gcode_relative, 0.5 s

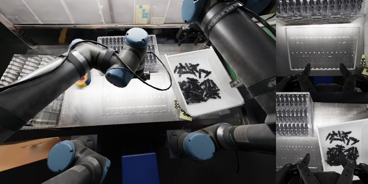R 513 -319 311, 0 0 -100, 3 -100 0, 87. L 350 -33 198, 0 -1 -100, 0 -100 1, 87. Camera 70 -13 772, 35 -5 -93, -6 -100 3

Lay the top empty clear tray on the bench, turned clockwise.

M2
